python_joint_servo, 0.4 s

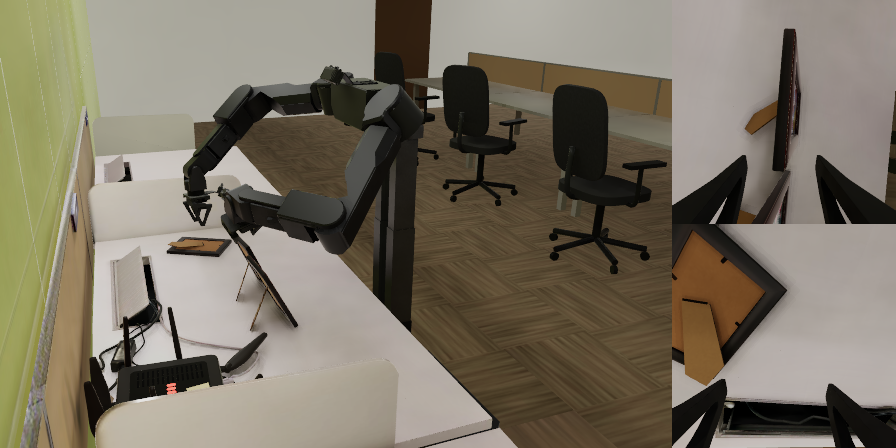R joints -75 51 114 -76 74 12 -51, 559 -357 142, -1 11 -99, -14 98 11, 75. L joints 47 -29 -65 90 70 -26 -69, 491 20 212, -13 -53 -84, -95 -17 26, 52. Torso joints 20. Base. Camera 839 1626 839, -34 -87 -34, -93 37 0
right.servo_j([-1.314, 0.891, 1.985, -1.328, 1.299, 0.203, -0.886])
right.gripper.move(0.075)
left.servo_j([0.817, -0.498, -1.127, 1.578, 1.226, -0.448, -1.206])
left.gripper.move(0.052)
torso.move(0.020)
base.move(0.000, 0.000, 0.000)

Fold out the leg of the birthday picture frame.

right.servo_j([-1.249, 0.891, 1.974, -1.160, 1.351, 0.085, -0.865])
right.gripper.move(0.076)
left.servo_j([0.851, -0.418, -1.160, 1.676, 1.066, -0.343, -1.187])
left.gripper.move(0.054)
